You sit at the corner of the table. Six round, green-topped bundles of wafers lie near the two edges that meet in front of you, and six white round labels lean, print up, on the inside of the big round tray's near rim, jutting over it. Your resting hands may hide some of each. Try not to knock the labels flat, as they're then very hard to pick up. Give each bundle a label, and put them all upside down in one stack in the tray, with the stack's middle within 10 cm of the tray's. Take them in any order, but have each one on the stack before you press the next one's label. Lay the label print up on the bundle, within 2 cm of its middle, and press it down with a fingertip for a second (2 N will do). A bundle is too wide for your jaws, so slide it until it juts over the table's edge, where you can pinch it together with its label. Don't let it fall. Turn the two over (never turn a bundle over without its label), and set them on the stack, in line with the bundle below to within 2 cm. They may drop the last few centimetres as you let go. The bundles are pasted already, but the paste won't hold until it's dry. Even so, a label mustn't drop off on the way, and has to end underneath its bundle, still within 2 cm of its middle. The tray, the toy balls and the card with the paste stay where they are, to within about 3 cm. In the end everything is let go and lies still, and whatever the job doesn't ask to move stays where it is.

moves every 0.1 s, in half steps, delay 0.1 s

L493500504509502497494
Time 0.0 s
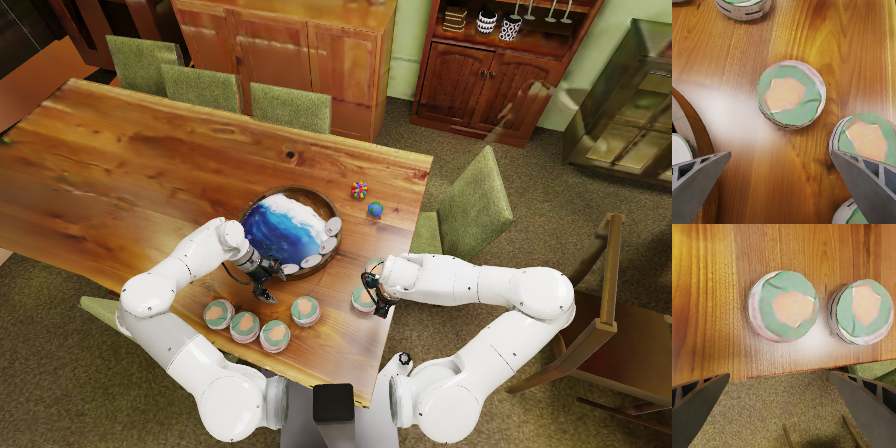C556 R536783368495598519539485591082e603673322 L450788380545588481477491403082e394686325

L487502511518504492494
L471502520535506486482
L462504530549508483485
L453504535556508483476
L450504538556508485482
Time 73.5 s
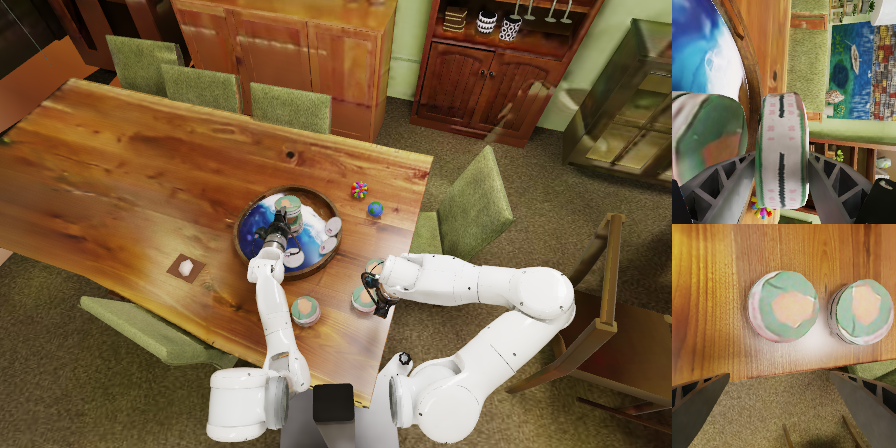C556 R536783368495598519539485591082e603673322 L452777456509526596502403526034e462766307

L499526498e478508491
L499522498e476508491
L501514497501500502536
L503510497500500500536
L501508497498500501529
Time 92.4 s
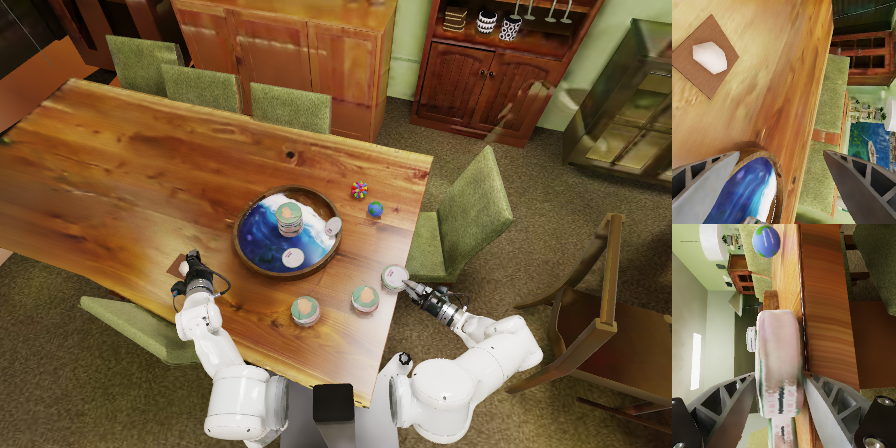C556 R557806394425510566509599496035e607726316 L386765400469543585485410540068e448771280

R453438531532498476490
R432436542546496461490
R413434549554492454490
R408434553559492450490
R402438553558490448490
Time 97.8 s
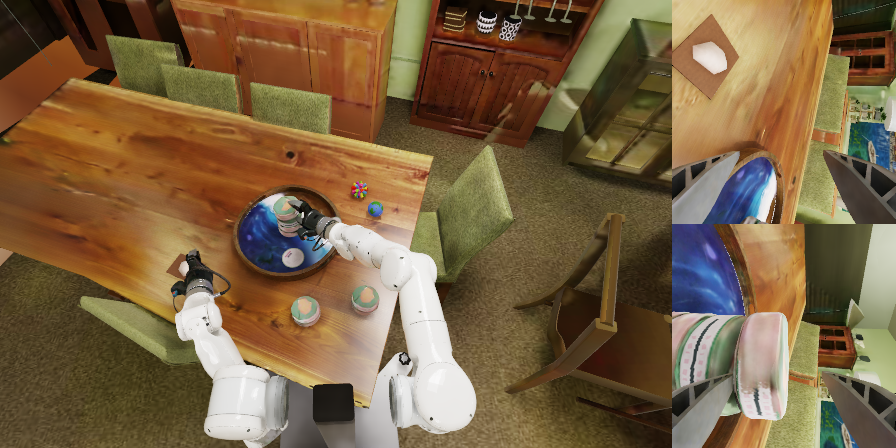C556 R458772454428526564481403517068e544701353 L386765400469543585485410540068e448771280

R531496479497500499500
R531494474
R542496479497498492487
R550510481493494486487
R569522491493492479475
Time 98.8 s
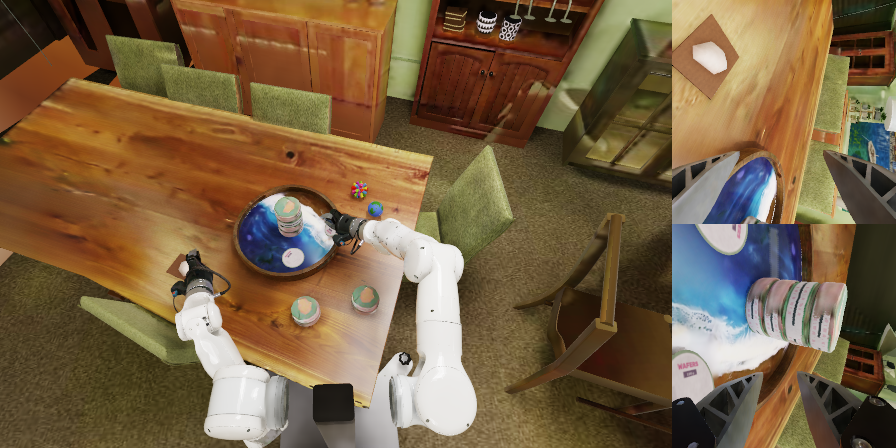C556 R492783448430547554451414511026e556692353 L386765400469543585485410540068e448771280

R584544511518486479500
R556528510512490485500
R525512506506496494500
R512504504
hold
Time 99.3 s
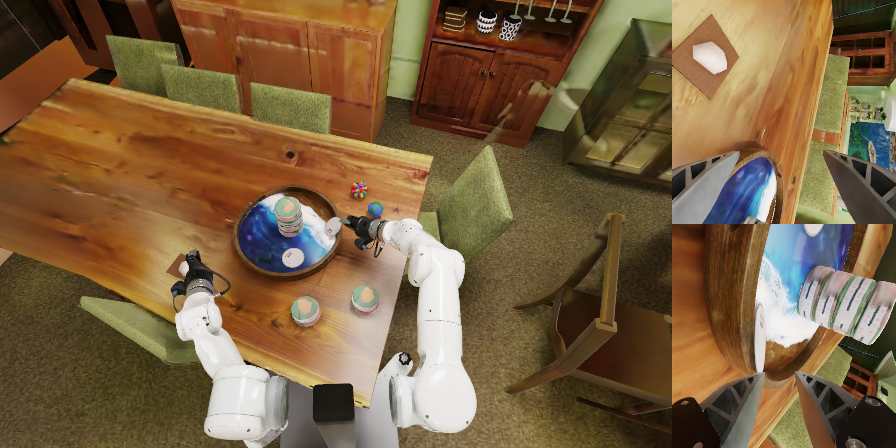C556 R504790450431550553441419498024e559699353 L386765400469543585485410540068e448771280

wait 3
R501506502
R502512506
R499522509
R496528512
R490526514
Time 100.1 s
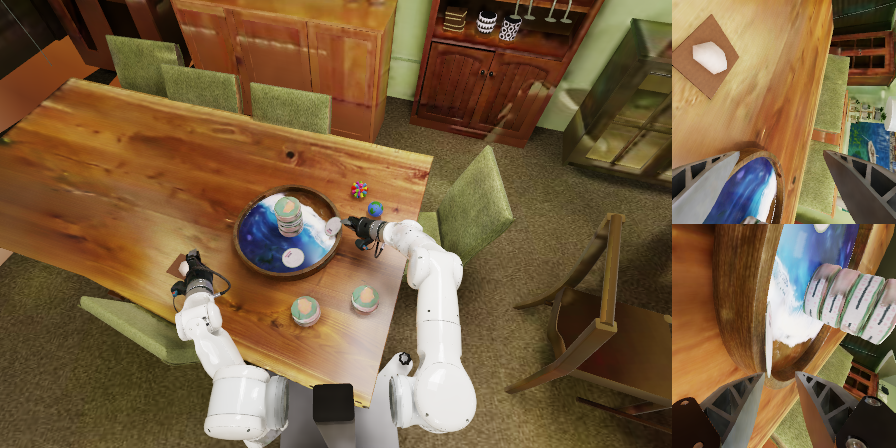C556 R504795452431549553441419499024e558703353 L386765400469543585485410540068e448771280

R487520517
R482512517502500499491
R483508512502500499491
R486504507500500500493
R491504505
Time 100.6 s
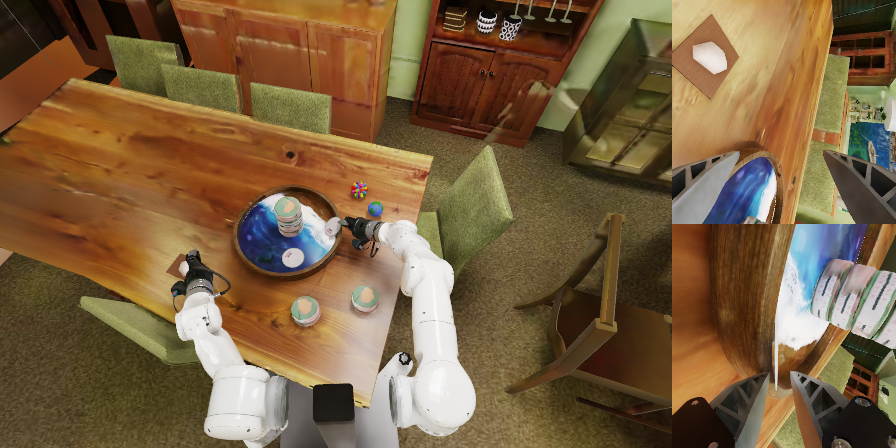C556 R501798455431549553441419498015e555711352 L386765400469543585485410540068e448771280

R496502501500500500484
R497500499500500500485
hold
hold
R496490501
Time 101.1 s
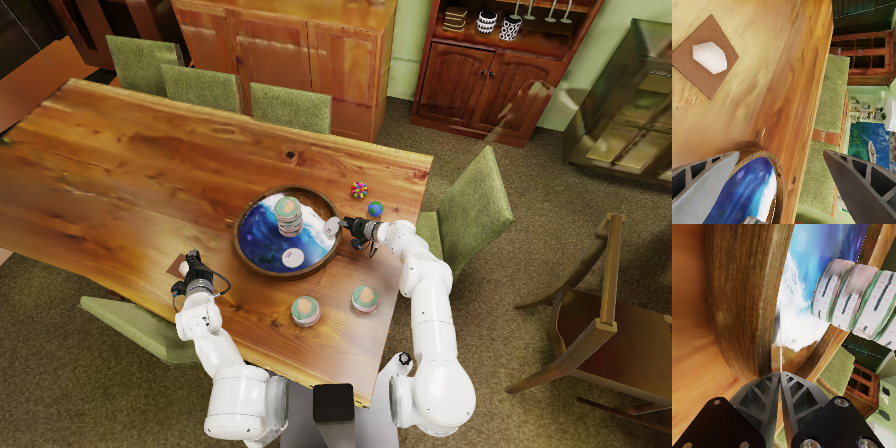C556 R501798455431549553441419498000e555710352 L386765400469543585485410540068e448771280

R496482499
R493468486497502503500
R492462469491506505500
R483462432482514510500
R475468396477518514500
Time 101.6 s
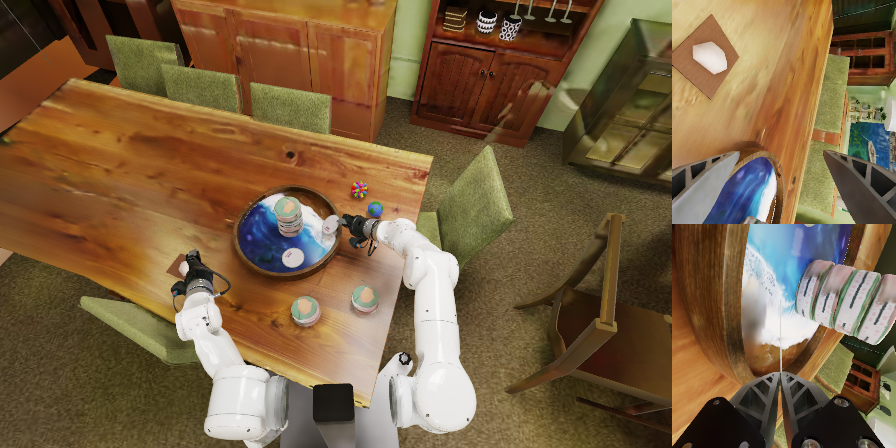C556 R499789450433549555444417505000e557697352 L386765400469543585485410540068e448771280

R469482367475518513500
R469488359477516512500
R465492354479514512500
R465492355482514508500
R461494355486512507500
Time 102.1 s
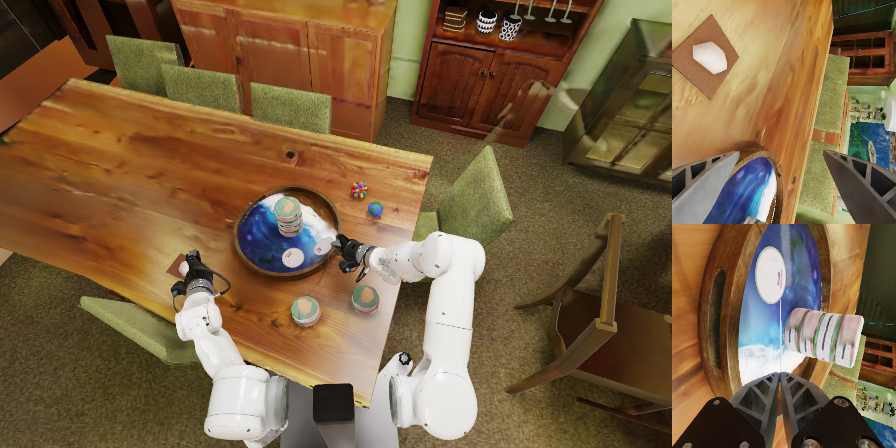C556 R492785417437552557455415528000e563676348 L386765400469543585485410540068e448771280

R459496355487510506500
R460504357488510502500
R458506360490510501500
R452512364492508501500
R452520371493508498500
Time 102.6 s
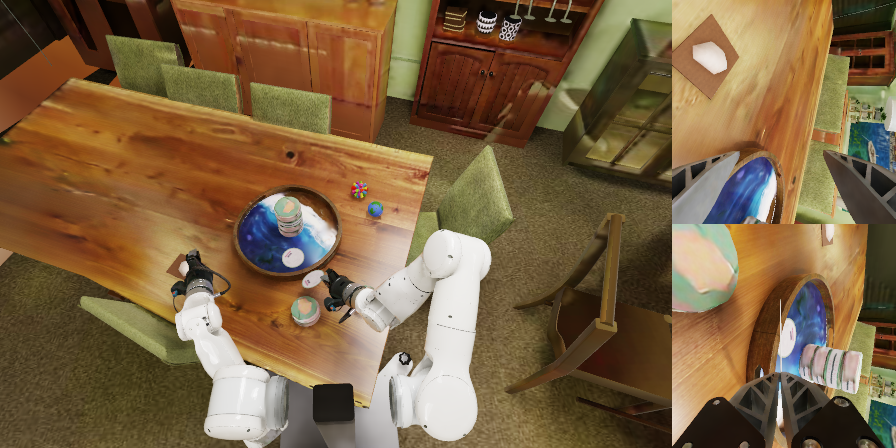C556 R483786384443555560461417539000e563674347 L386765400469543585485410540068e448771280

R461518404495504498500e488558521
R469516433496502499500e491548516
R486506471
R493502486
hold
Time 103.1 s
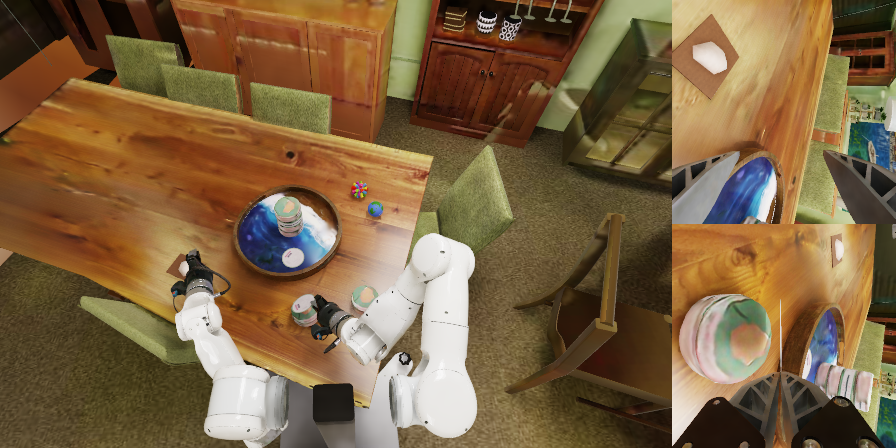C556 R477789370445557561461418542000e560684351 L386765400469543585485410540068e448771280

hold
R502506499
R502512499
R503522501
R503526501
R503520501e484506503
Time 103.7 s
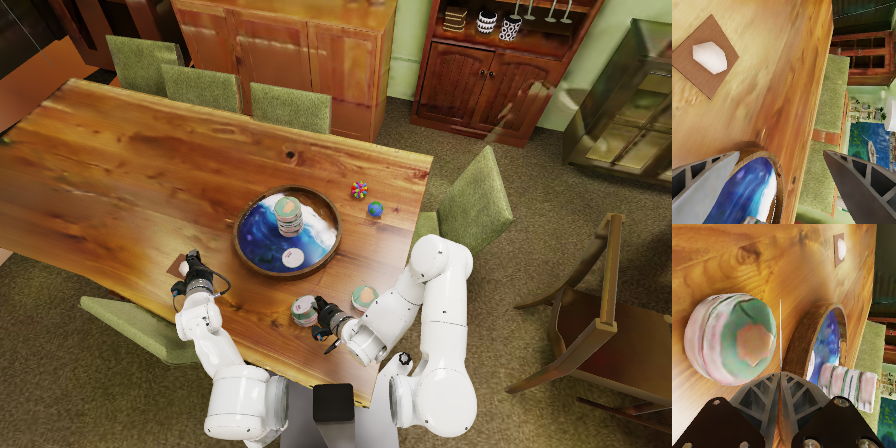C556 R477792370445557561461418542000e559685351 L386765400469543585485410540068e448771280

R501512502e484498501
R501504502500500500515
R501500502500500500515
R501500502500500500510
hold
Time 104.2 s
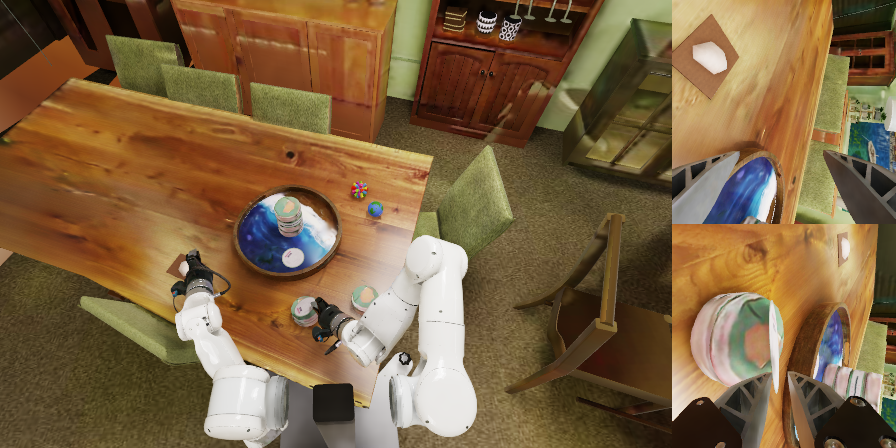C556 R477794370445557561462418543013e557686352 L386765400469543585485410540068e448771280

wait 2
R503496497
R506492492
R513486483
R520482478
R515486482497500499500
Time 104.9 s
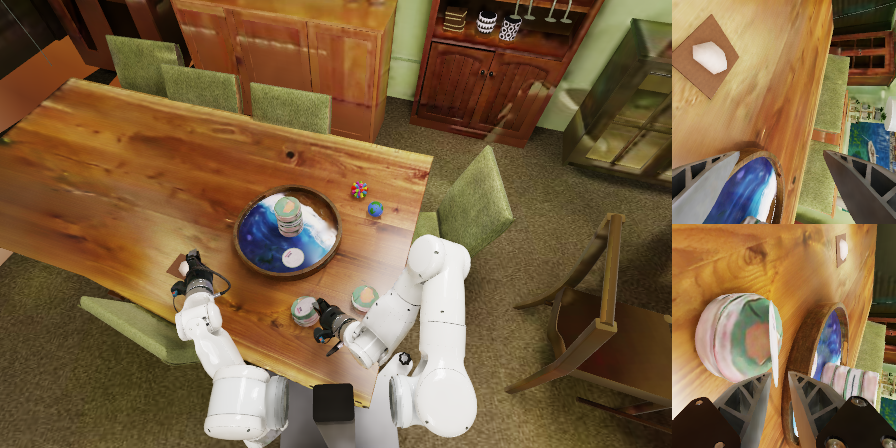C556 R480791367445557561461418542013e557685351 L386765400469543585485410540068e448771280

R508490487497502497500
R489506499491506492496
R472522505486508490500e458484500
R457530517485508488494e441490501
R451542519483510487500
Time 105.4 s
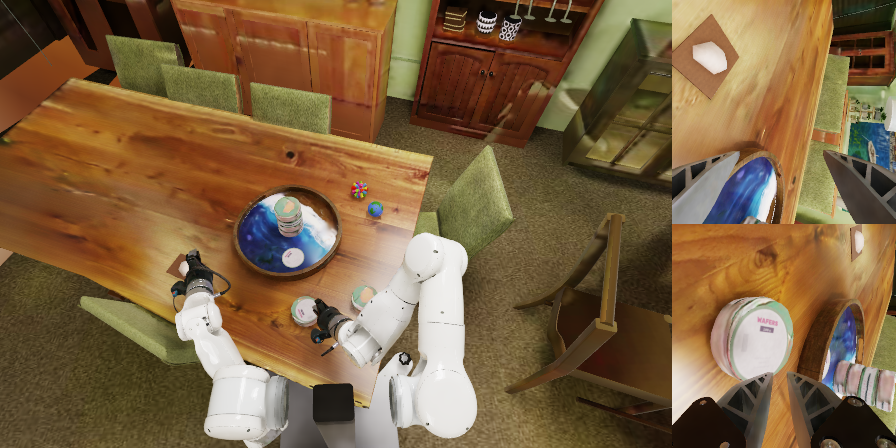C556 R477795367453568557457426553007e553683351 L386765400469543585485410540068e448771280

R460538518488508489492
R470534512491506492495
R487526506494504496500
R492516503e478504499
R499514498e480500498
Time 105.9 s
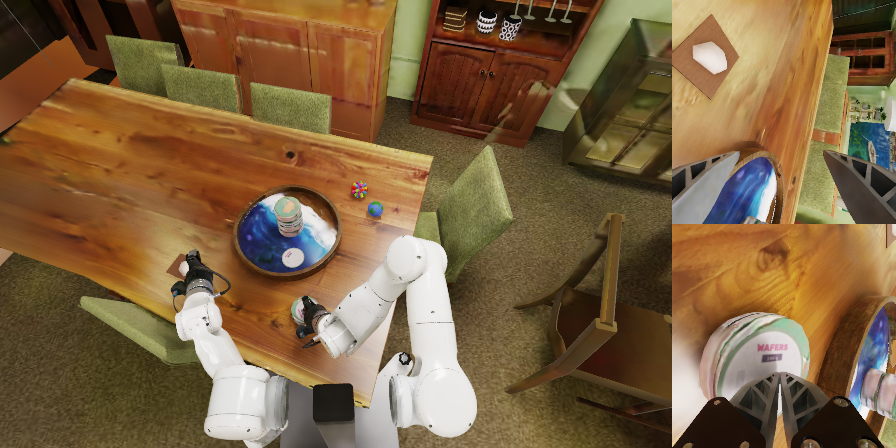C556 R470803369460575553456433560000e545684352 L386765400469543585485410540068e448771280

R502510499
R502508499
R504510499
R504510499
R504508499
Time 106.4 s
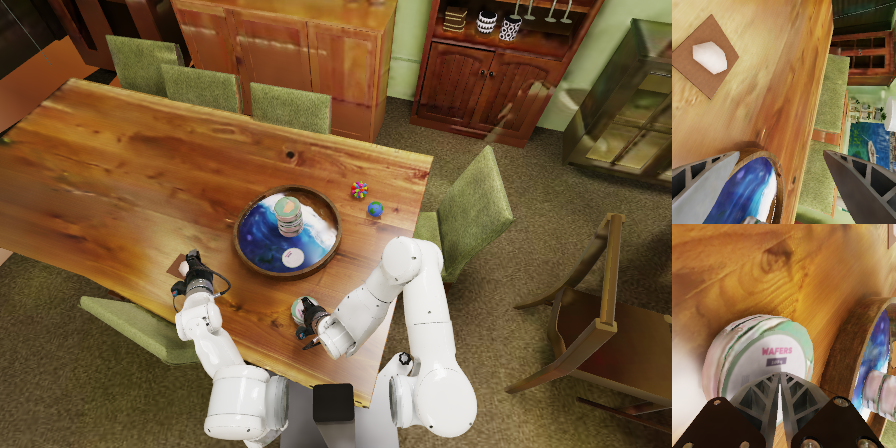C556 R470803369460574554456433559000e543684351 L386765400469543585485410540068e448771280

R504508499
R504508499
R504508499
R504510499
R504510499
R504508499
R504508499
R504508499
R504508499
R504508499
R504508499
R502500499496502499514
R500492500496504501506
R487476506485516505508
R474462511475526508505
R454458526465540514519
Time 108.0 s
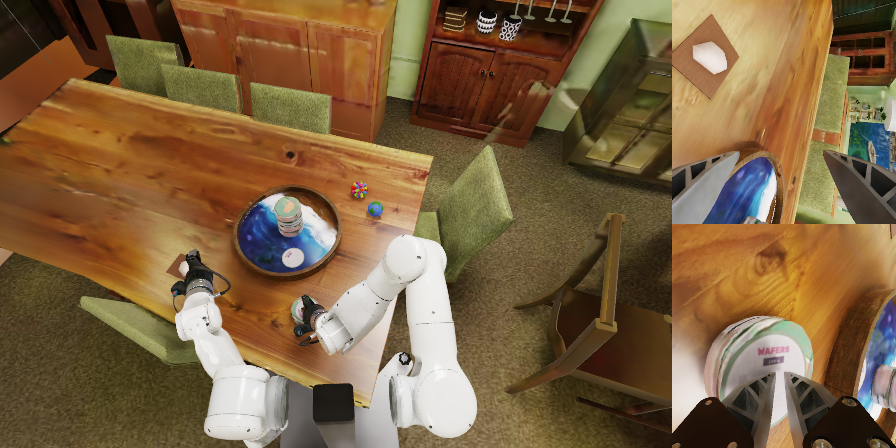C556 R468800370464579550465439571010e544683351 L386765400469543585485410540068e448771280

R450472528453550516516
R453486531449558511519
R462498526446560504512e469516502
R467504520449560498511e447512499
R475508519453562493506
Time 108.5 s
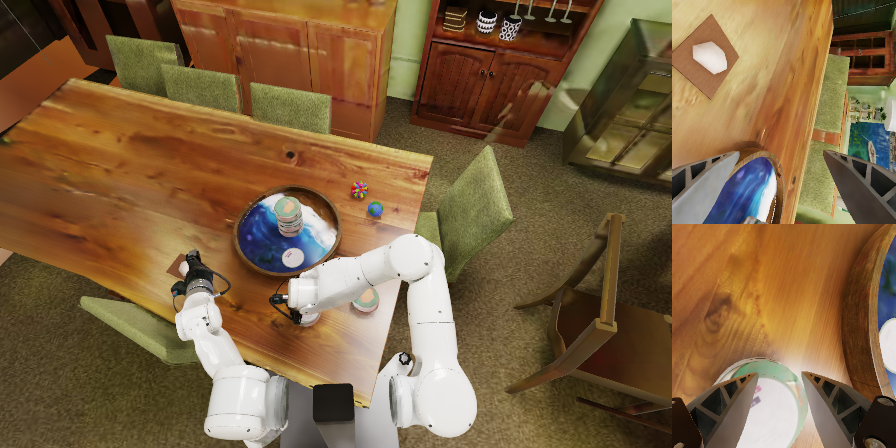C556 R459798374479595523513480597038e542684351 L386765400469543585485410540068e448771280

R484520514461552490500
R487528513470542491500e433524489
R494538508483524493500e446514489
R504542511496510495500
R513534500
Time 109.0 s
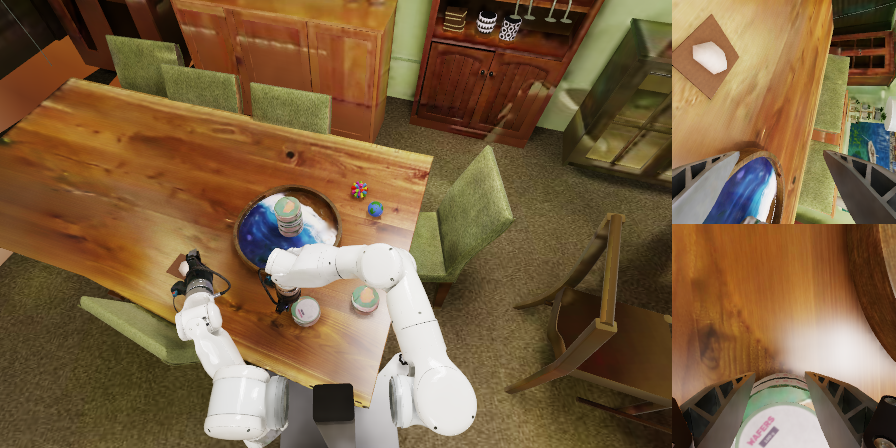C556 R457806376490599505542500591040e530689350 L386765400469543585485410540068e448771280

R516522492
R529510486e513478500
R539506478e519466500
R549500477
R558502472
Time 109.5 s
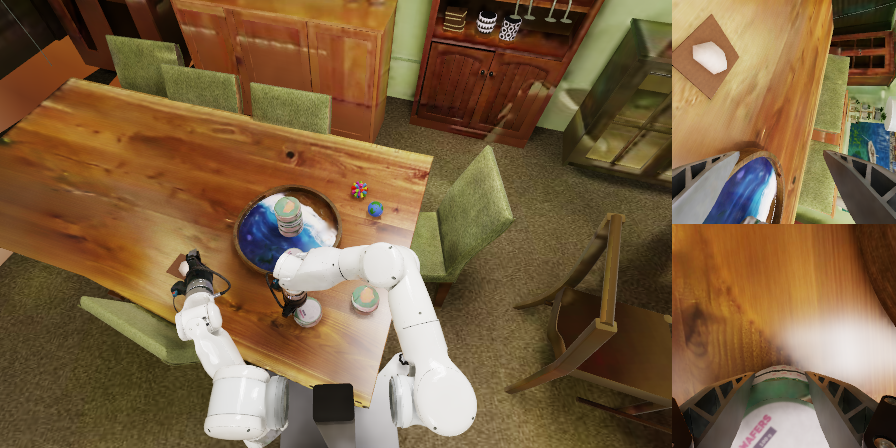C556 R464808373490599505542500591040e533686350 L386765400469543585485410540068e448771280

R559500469
R559500469
R559500469e532466495
R559502469e530466494
R559502469
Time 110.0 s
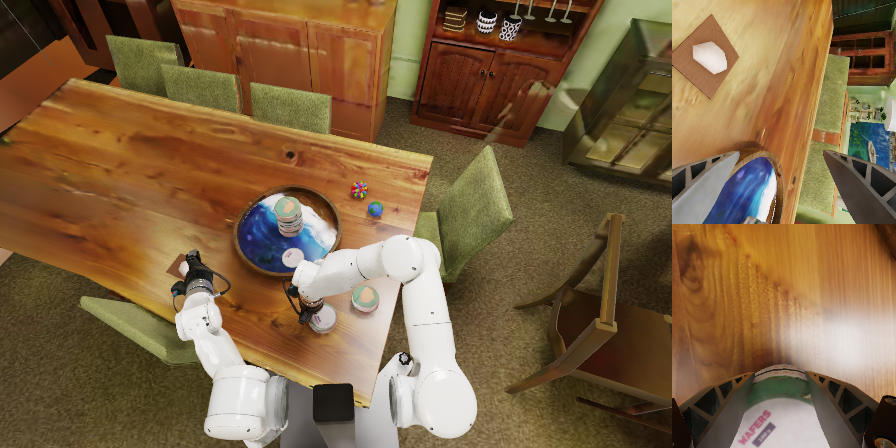C556 R478808367490599505542500591041e543680350 L386765400469543585485410540068e448771280

R559502469
R559500469
R560500467
R560502467
R557500470
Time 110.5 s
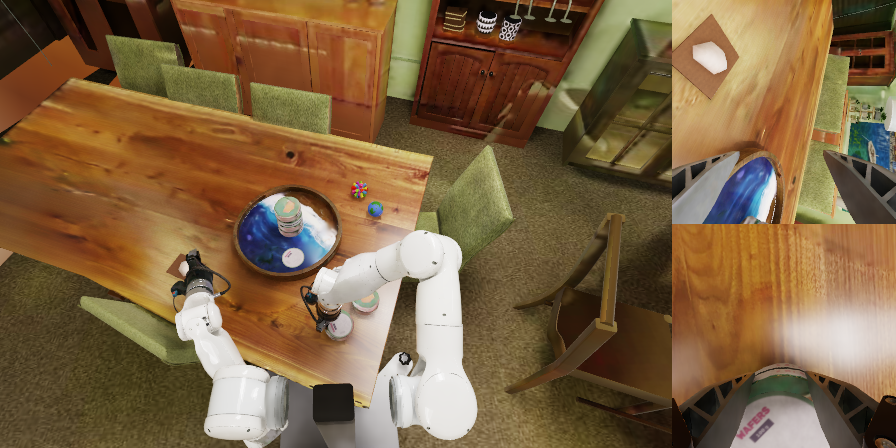C556 R491807360490599505542500591041e553674348 L386765400469543585485410540068e448771280

R559500469
R559500469
R559502469
R559500469
R560502467
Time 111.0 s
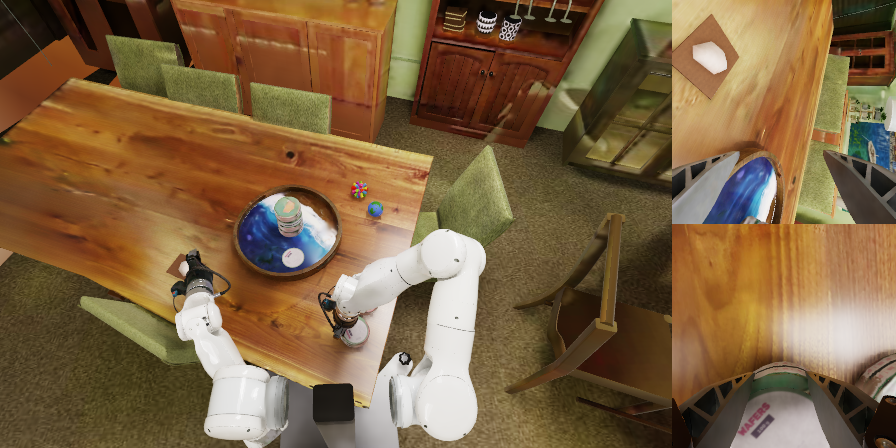C556 R505807354490599505542500591041e564671346 L386765400469543585485410540068e448771280

R559502467
R557500468
R557500468
R550500472
R542500475
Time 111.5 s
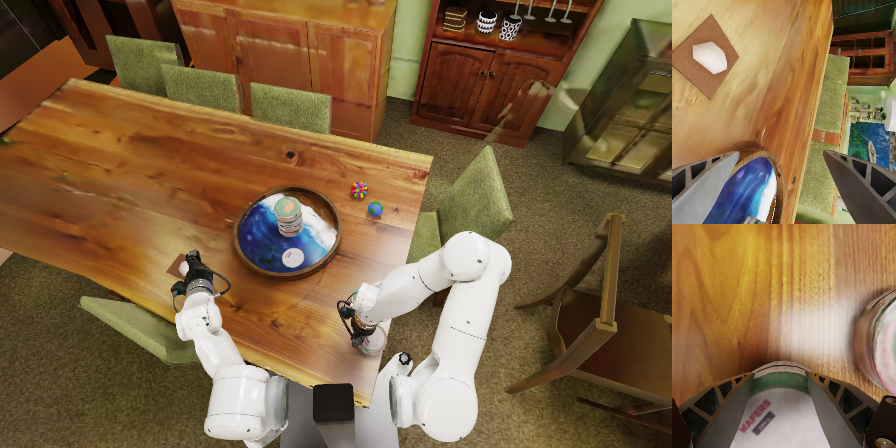C556 R518806348490599505542499591041e573668342 L386765400469543585485410540068e448771280

R531500479
R520502485e521502493
R506500492
R501498496
R493486498
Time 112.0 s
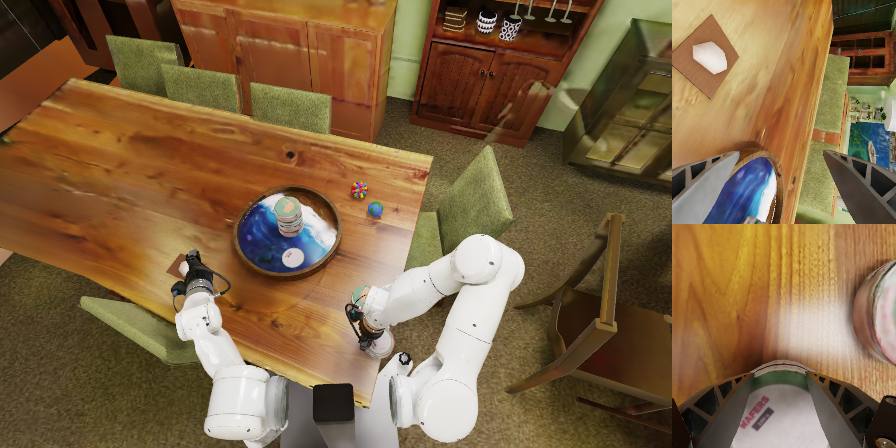C556 R522806346491599505542500591041e578667339 L386765400469543585485410540068e448771280

R488474502
R487472505
R492476501
R495486498
R497496497
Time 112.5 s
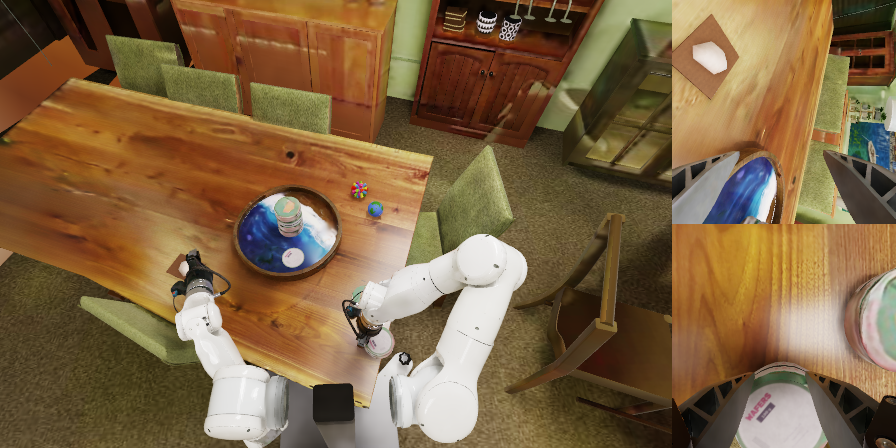C556 R520801347491599505542500591041e579665337 L386765400469543585485410540068e448771280

hold
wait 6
R502498499502502512505
R504498499503504522505
R513496494504510543507
R516494492505514559505
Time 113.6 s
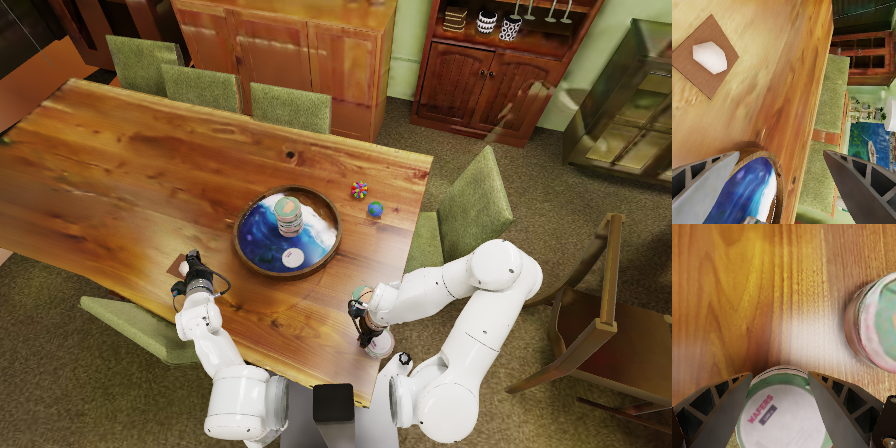C556 R520800348472596508544505590047e591669327 L386765400469543585485410540068e448771280

R535492484502520569507
R543490483499520572505
R557492482493524572508
R571494486490524571506e544572411
R586500485480526564508
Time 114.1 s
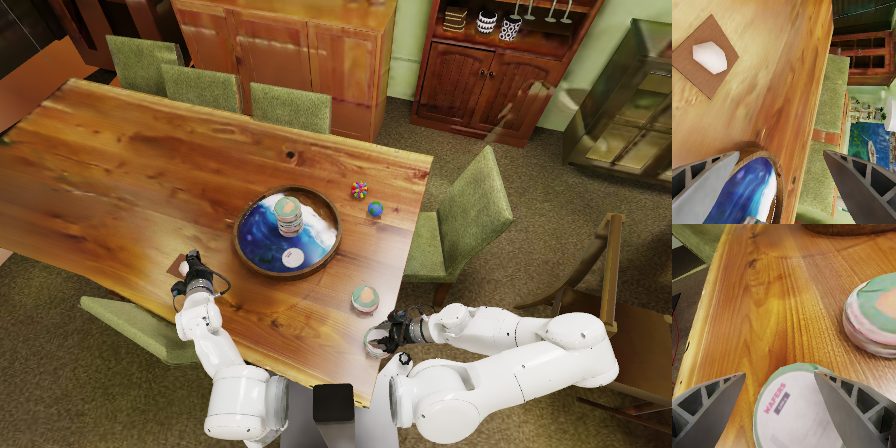C556 R529795343420557516544539581058e617688296 L386765400469543585485410540068e448771280

R592504484470526561506
R586510485459524554506
R580520487449522549500
R563526498445520542500
R549540500438518534500
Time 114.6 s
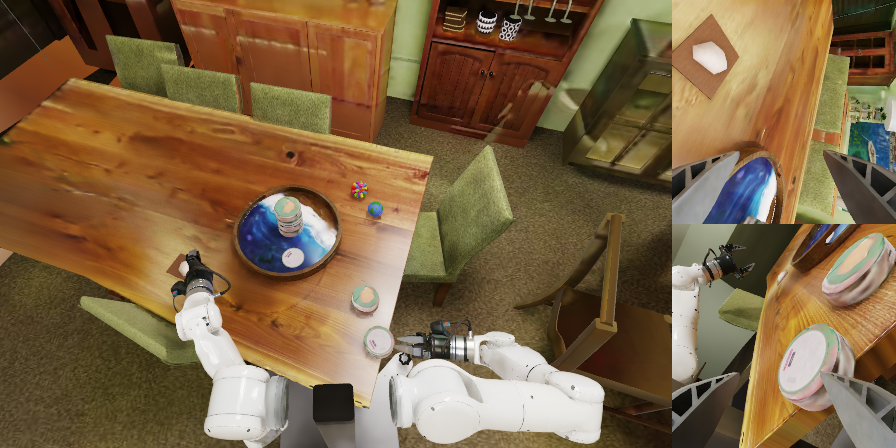C556 R547796337404519519525585546066e619717279 L386765400469543585485410540068e448771280

R527550504437514526500
R510560503438510521500
R497546503455506516500
R495536504469506508500
R499518503484502503500
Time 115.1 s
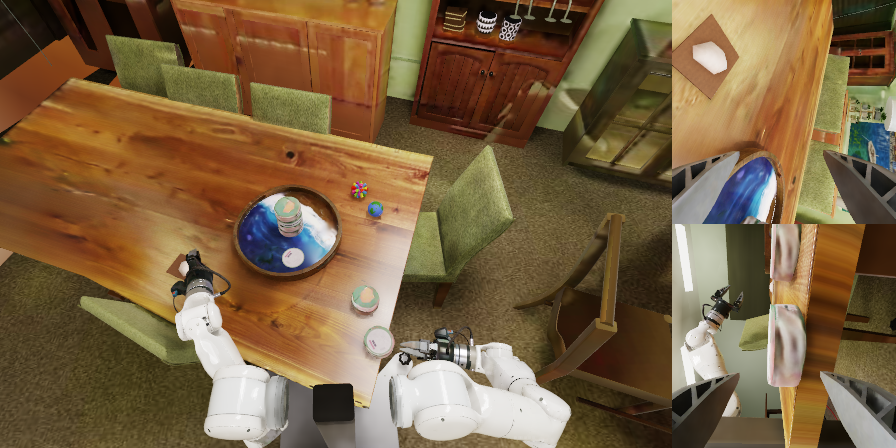C556 R549807337403510520510599500066e612736277 L386765400469543585485410540068e448771280

R502508499
hold
hold
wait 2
R492500503
R483500506
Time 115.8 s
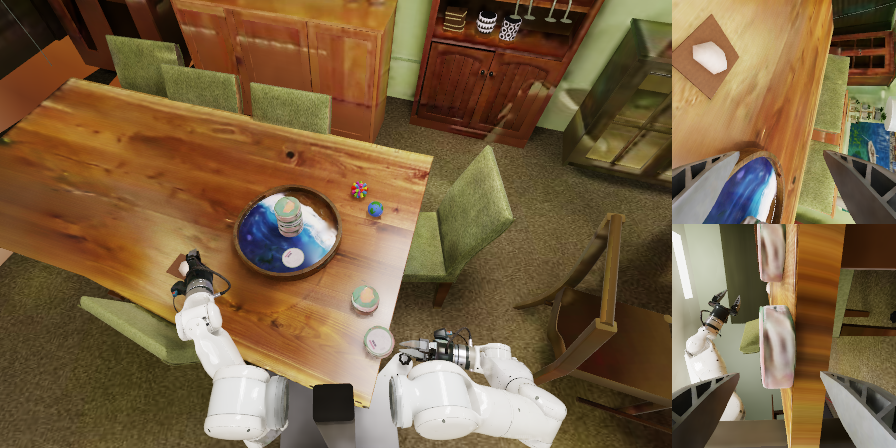C556 R549809337403510520510599497066e611737277 L386765400469543585485410540068e448771280

R470498510500500500496
R462498511
R462498511500500500489
R467498509501500502491
R477498506503500501491
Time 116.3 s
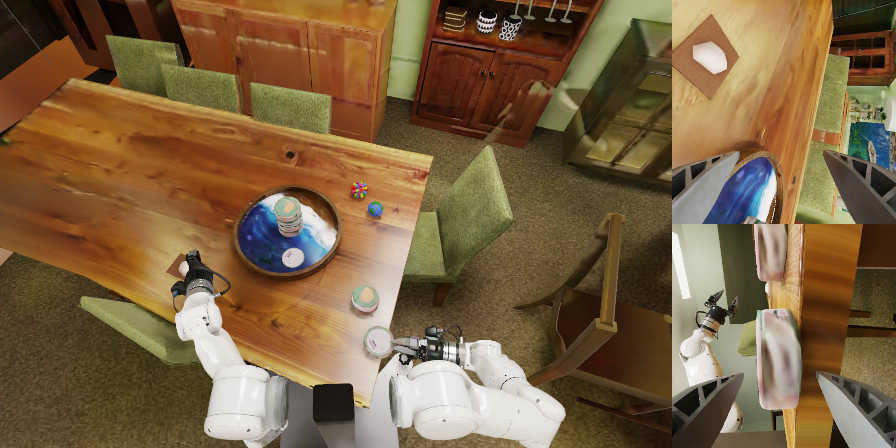C556 R540809340403510520510599497055e610738277 L386765400469543585485410540068e448771280

R485498505502500499494
R494498502500500500460
R498500501500500500460
R500500500500500500464
R500500500500500500465
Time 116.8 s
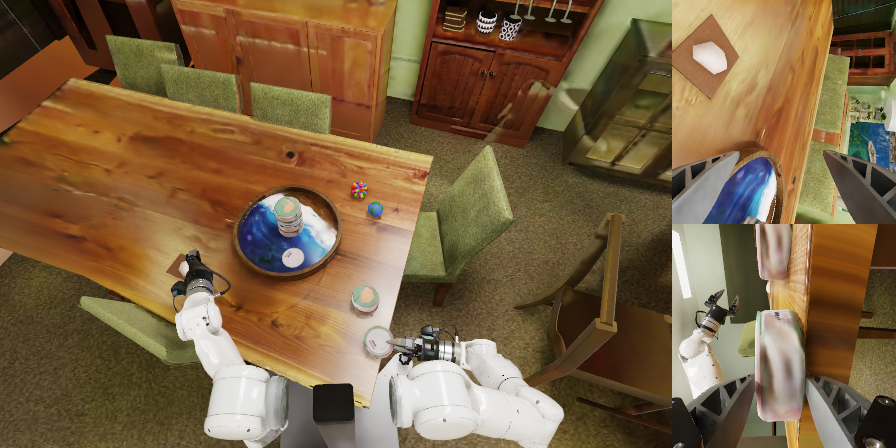C556 R539808341403510520510599498035e610739277 L386765400469543585485410540068e448771280

R500500500500500500465
R500500500500500500466
R500492500
R500484500
R494464508510500499490
R487450519518500496490
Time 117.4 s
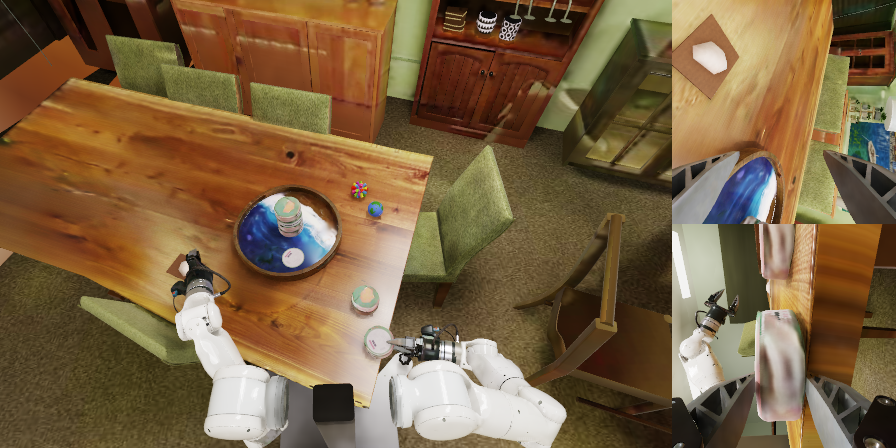C556 R538806341403511520511599500035e611737276 L386765400469543585485410540068e448771280

R471438544542498492490
R456434562561494488490
R441428579571494486490
R434424592577494484490
R429420596575496483490
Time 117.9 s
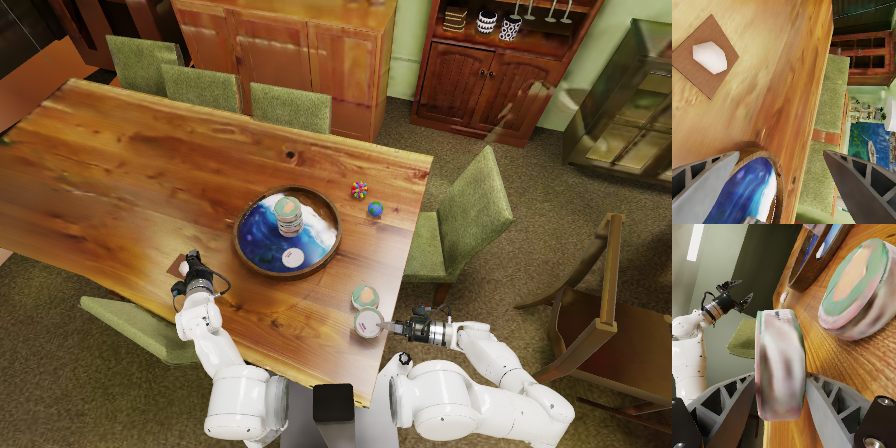C556 R527791357403512523523583551035e612735279 L386765400469543585485410540068e448771280

R428420599573496484490
R425420597570496482490
R426422599566498484490
R425424597564500482490
R424428600563500481490
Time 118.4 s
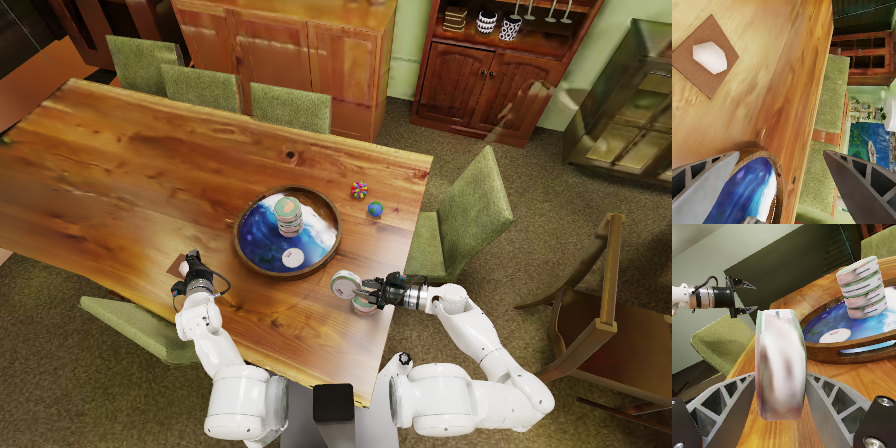C556 R509774383406515529533533589035e606743290 L386765400469543585485410540068e448771280

R422430599562500479490
R422434601560502477490
R425440602559504476490
R424442604561504473490
R422448605559506469490
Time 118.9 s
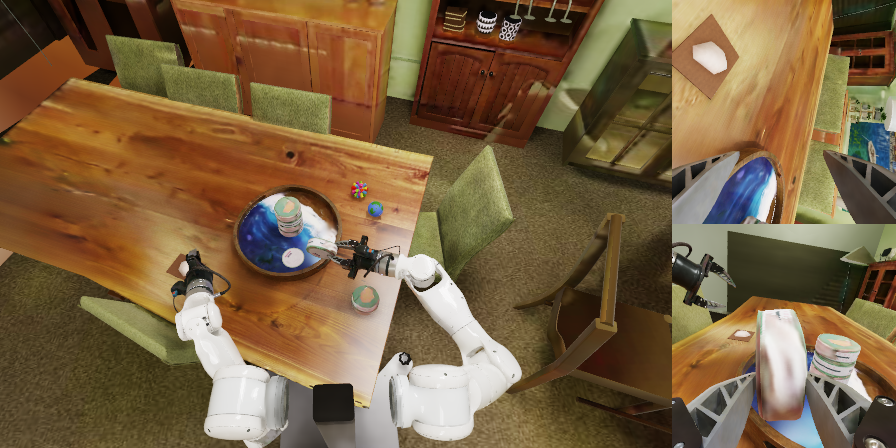C556 R489760410410518540535473590035e594748310 L386765400469543585485410540068e448771280

R422452605560508467490
R419462604561508462490
R419470604560508458490
R421486603560508454490
R425498602559510450490
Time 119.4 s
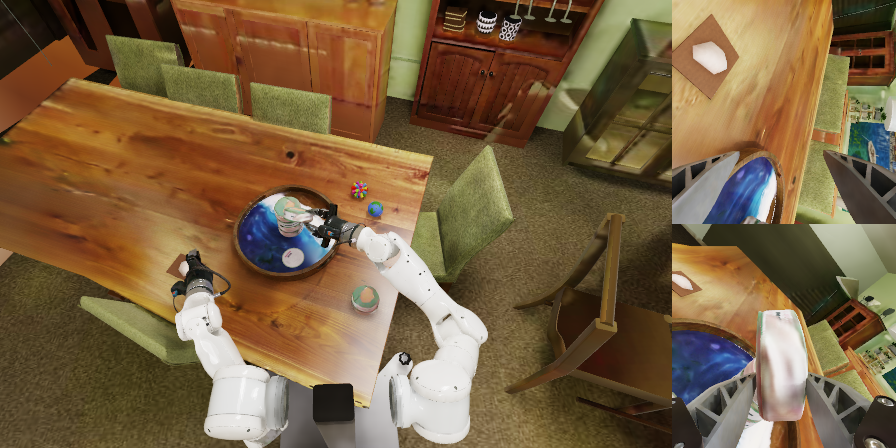C556 R469752438422522559519419556035e577744331 L386765400469543585485410540068e448771280

R433518588554510448490
R441526579550510447490
R461528558534508459490
R475520538522506471490
R493508522511504488490
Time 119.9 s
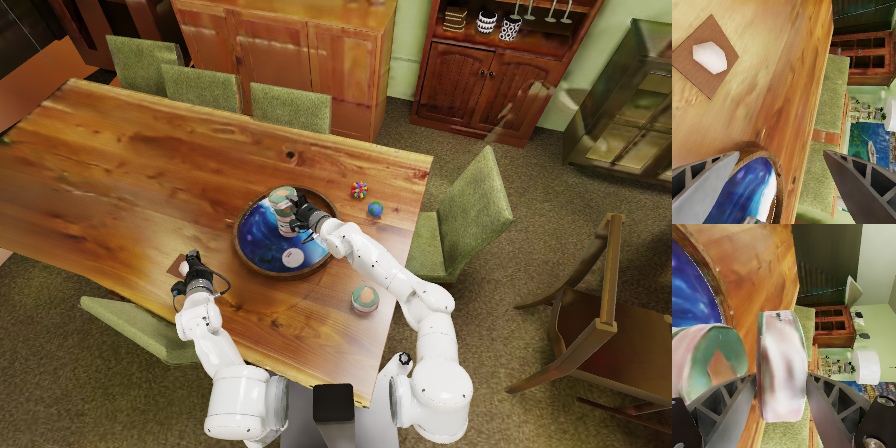C556 R455758455437527573484404522035e560736343 L386765400469543585485410540068e448771280

R496496508
R501492504
R499492503
R498490501
R498490501
R498492501
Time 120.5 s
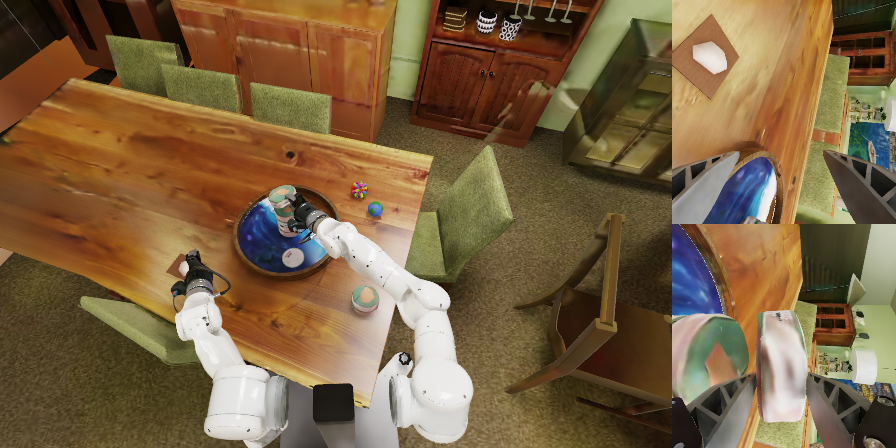C556 R455759456438527574483404521035e558736344 L386765400469543585485410540068e448771280

R501496502
hold
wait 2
R503504501
R503508501
R504518501
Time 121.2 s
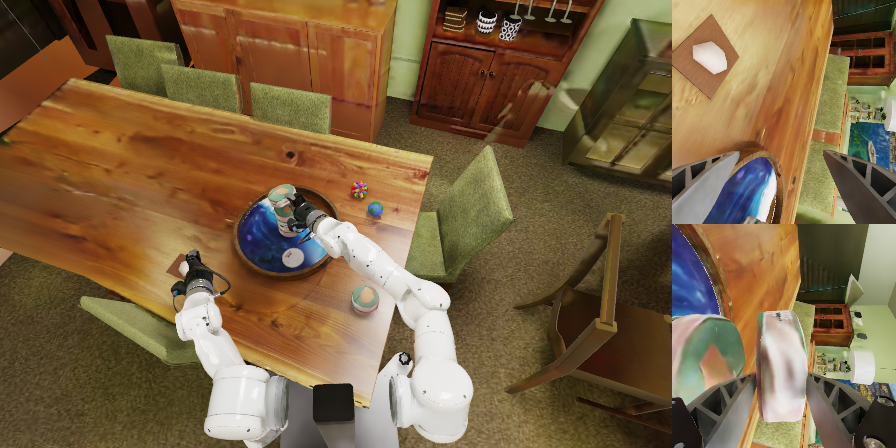C556 R455758456438526574484403520035e558736344 L386765400469543585485410540068e448771280

R504526501
R504526499
R501522497
R499516498499500498535
R499514498499500498535
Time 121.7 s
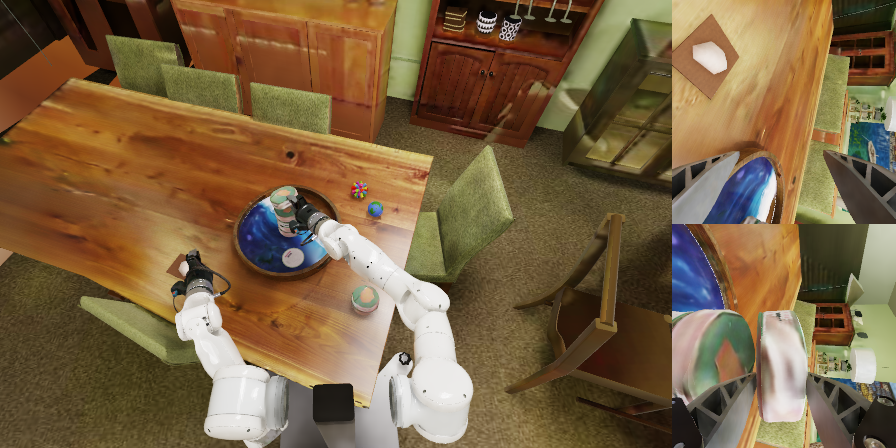C556 R456762456438526574484403520040e558737343 L386765400469543585485410540068e448771280

R499508498499500498528e494510494
R499508498499500498509e496510495
R499508498
R499508498
R499508498
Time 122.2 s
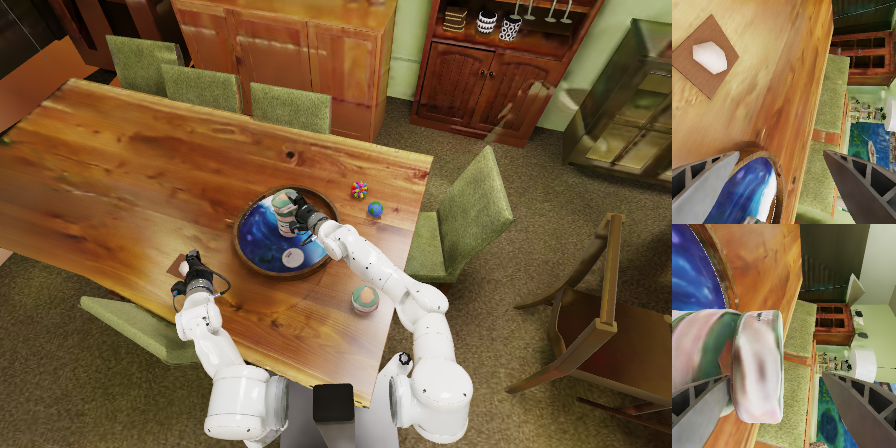C556 R456763456438526574483403520068e557738342 L386765400469543585485410540068e448771280

R499506498
R499504498
hold
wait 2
R504502494
R508500491
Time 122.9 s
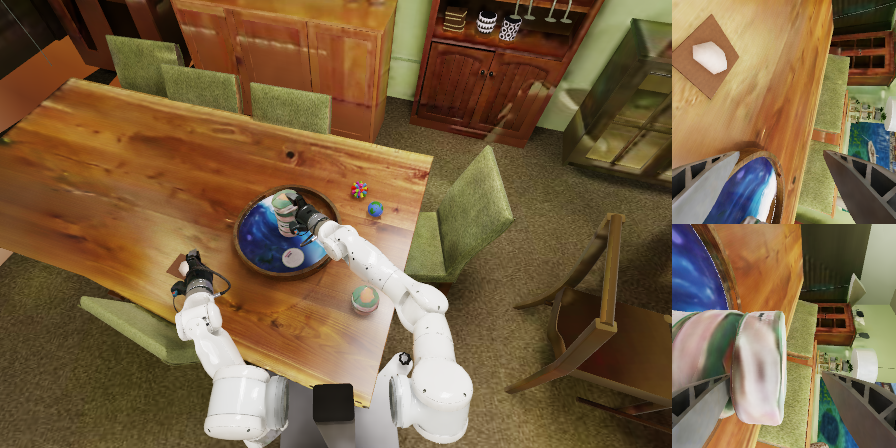C556 R456763456438526574483404520068e558738342 L386765400469543585485410540068e448771280

R516500484
R520498478
R522496471501498496500
R523492467502498493500
R519498464499496473500
